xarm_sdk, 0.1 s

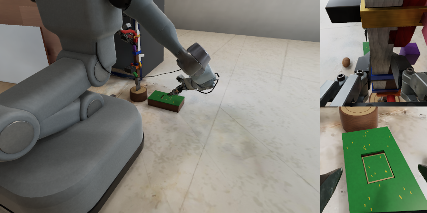R 400 -261 122, 22 78 -58, 97 -23 6, 101. L 436 7 394, -11 -86 -51, -99 13 0, 24. Camera -670 -640 755, 76 33 -56, 40 -92 0
right.set_servo_cartesian([399.8, -261.4, 121.7, 174.3, -54.2, 81.1])
right.set_gripper_position(846)
left.set_servo_cartesian([435.9, 7.3, 394.4, -179.7, -59.7, -97.5])
left.set_gripper_position(201)

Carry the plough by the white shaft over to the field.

right.set_servo_cartesian([399.6, -261.5, 121.7, 174.5, -54.2, 80.8])
right.set_gripper_position(849)
left.set_servo_cartesian([436.7, 7.0, 417.8, -178.6, -60.0, -98.4])
left.set_gripper_position(0)
